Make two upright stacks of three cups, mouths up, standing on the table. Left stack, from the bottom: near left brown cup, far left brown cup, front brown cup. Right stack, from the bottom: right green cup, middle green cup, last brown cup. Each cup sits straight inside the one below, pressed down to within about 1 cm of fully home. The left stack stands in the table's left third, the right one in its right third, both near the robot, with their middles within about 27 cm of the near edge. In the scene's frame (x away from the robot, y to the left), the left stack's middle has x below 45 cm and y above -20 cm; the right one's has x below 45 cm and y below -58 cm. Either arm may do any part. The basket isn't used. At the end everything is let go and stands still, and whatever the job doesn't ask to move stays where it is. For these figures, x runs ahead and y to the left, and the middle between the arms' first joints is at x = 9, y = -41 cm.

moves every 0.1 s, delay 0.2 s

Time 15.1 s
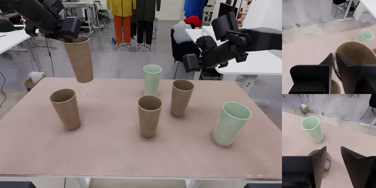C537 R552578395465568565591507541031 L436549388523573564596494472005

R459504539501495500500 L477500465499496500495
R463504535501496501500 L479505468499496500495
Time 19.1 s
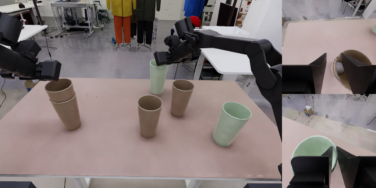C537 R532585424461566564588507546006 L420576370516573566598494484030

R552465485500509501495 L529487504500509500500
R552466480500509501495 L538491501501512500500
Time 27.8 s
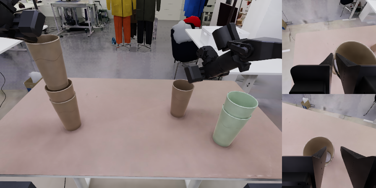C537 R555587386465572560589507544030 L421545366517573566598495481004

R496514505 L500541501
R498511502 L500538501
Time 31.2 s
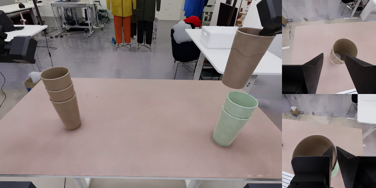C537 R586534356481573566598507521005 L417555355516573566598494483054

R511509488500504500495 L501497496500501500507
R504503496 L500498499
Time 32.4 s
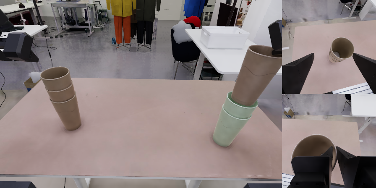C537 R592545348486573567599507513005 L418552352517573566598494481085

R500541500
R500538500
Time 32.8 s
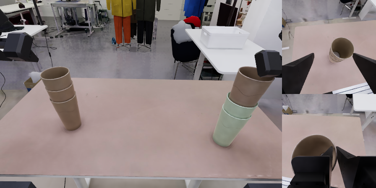C537 R592561348486573567599507513005 L418552352517573566598494481085

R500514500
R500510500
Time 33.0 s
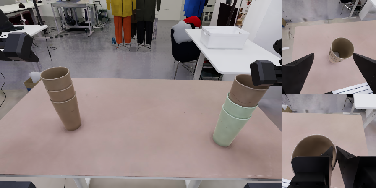C537 R592567348486573567599507513005 L418552352517573566598494481085

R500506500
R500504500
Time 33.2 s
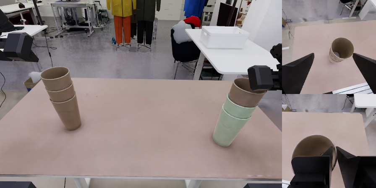C537 R592570348487573567599507513005 L418552352517573566598494481085

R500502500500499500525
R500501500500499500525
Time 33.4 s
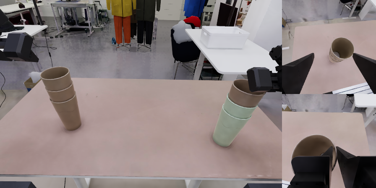C537 R592571349487573567599507513005 L418552352517573566598494481085

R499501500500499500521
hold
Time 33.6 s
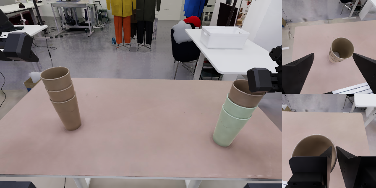C537 R592571349486573567599507513019 L418552352517573566598494481085

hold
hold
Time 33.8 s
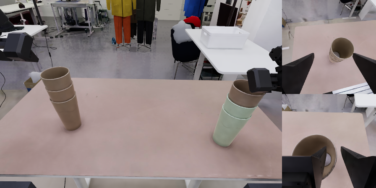C537 R592571349486572568599507513031 L418552352517573566598494481085

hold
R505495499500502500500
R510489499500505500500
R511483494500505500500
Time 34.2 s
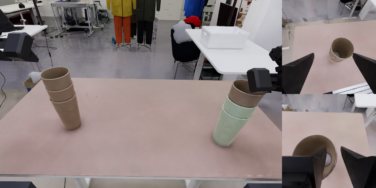C537 R592571349486572568599507513030 L418552352517573566598494481085

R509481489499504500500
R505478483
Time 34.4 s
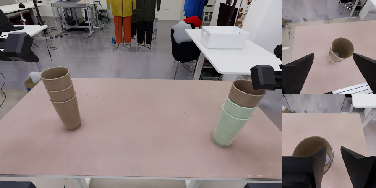C537 R594568348488572568599507510030 L418552352517573566598494481085

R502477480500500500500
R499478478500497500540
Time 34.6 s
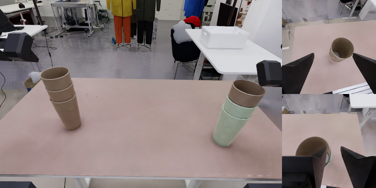C537 R595565346489573568599507508030 L418552352517573566598494481085

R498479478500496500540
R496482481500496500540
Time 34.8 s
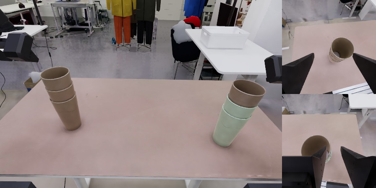C537 R596559341490573568599507508037 L418552352517573566598494481085

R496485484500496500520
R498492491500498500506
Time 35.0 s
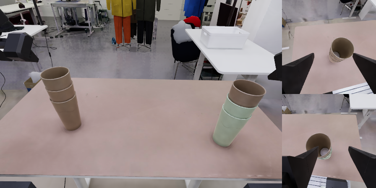C537 R596555337488573567599507511072 L418552352517573566598494481085

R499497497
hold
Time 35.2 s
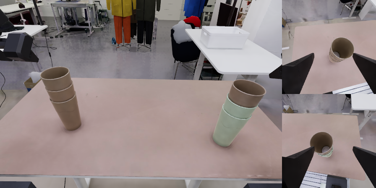C537 R595553335486573567599507513085 L418552352517573566598494481085

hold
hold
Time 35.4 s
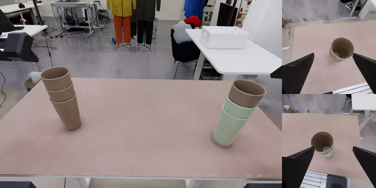C537 R595552334486573567599507514085 L418552352517573566598494481085

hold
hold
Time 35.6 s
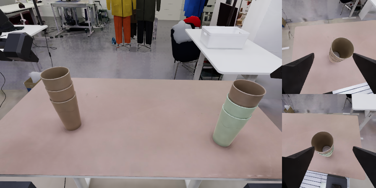C537 R595552334486573567599507514085 L418552352517573566598494481085

hold
hold
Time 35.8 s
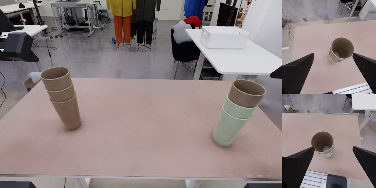C537 R595552334486573567599507514085 L418552352517573566598494481085

hold
hold
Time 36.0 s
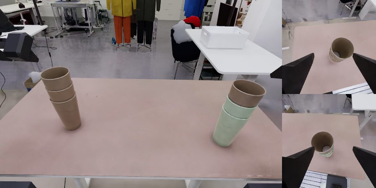C537 R595552334486573567599507514085 L418552352517573566598494481085

hold
hold
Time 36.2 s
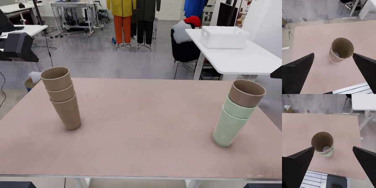C537 R595552334486573567599507514085 L418552352517573566598494481085

hold
hold
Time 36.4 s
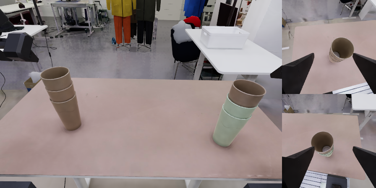C537 R595552334486573567599507514085 L418552352517573566598494481085

hold
hold
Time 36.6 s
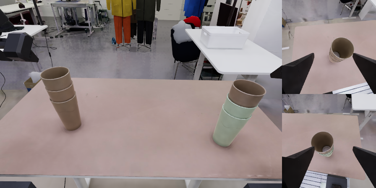C537 R595552334486573567599507514085 L418552352517573566598494481085

done
